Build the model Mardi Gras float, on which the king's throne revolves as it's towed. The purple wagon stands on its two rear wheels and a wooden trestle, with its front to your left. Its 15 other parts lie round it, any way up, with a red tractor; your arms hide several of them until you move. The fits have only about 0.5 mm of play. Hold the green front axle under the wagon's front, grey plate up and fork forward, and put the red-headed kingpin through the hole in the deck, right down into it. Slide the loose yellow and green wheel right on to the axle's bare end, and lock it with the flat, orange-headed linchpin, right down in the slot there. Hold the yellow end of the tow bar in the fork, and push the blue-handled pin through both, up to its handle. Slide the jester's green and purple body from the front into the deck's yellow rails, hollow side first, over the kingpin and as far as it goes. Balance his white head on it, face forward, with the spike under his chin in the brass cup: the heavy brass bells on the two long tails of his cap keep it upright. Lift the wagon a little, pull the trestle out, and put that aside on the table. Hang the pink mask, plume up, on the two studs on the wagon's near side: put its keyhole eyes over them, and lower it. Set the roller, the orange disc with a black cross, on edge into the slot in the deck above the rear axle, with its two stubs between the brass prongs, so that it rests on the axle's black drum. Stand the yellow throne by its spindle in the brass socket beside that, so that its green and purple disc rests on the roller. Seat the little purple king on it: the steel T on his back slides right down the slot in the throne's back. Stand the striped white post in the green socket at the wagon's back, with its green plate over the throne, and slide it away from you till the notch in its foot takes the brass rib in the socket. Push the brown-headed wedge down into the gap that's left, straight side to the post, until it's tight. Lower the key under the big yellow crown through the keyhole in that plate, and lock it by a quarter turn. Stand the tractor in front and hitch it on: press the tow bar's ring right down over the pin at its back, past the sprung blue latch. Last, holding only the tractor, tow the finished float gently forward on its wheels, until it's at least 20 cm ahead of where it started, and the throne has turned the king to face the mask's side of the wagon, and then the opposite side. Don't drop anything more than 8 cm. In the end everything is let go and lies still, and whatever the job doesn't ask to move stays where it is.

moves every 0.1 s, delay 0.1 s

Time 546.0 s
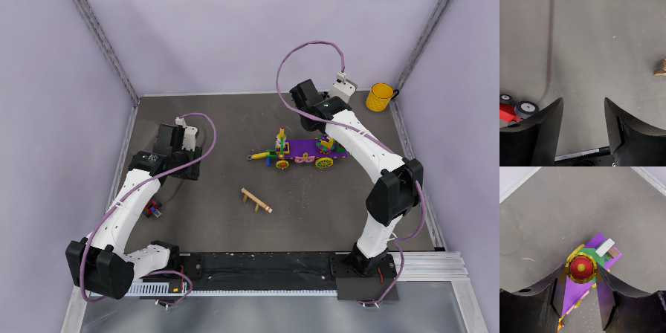C560 R558682396557554563572504431033 L443697360514582556597500476047

R508503497500503495490
R506501498500502497490
R503499499
hold
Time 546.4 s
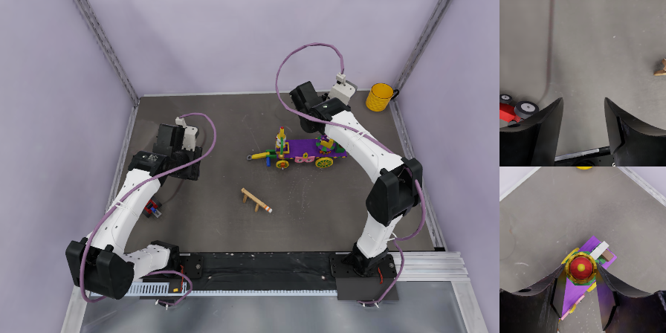C560 R560683395560551562571501430033 L443697360514582556597500476047

hold
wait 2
L504499506503499498500
L509498511506499496500
L513497517510498493500
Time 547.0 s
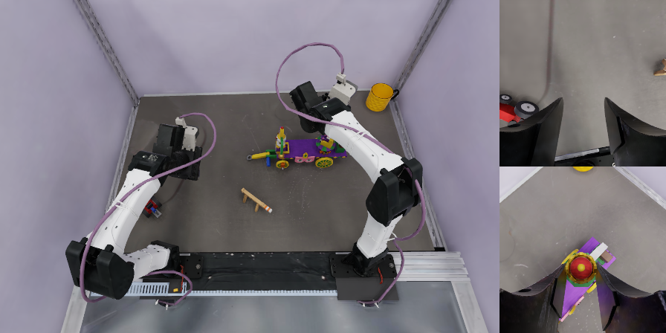C560 R561682395561550562571501429033 L444697361514582556597500476047

L518494521513497491500
L524490525518497487500
L530486529521496484500
L538479532526496478500
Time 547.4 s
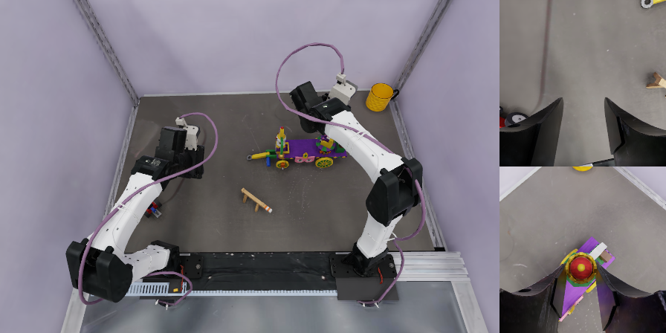C560 R561682395561550561571501429033 L447698364517575564598496478047

L545471535530496472500
L552464528533497466500
L557457521535499461500
L552457510531501462500
